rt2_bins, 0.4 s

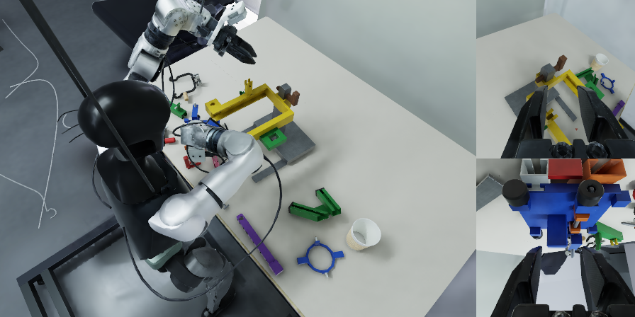R 243 147 94, 44 53 -72, -76 65 1, 39. L 370 65 345, 49 -72 -49, -73 -65 22, 30. Camera -35 -357 824, 34 40 -85, 76 -65 0

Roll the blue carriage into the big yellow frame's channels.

0 128 128 128 128 128 128 134 128 128 128 128 128 128 160
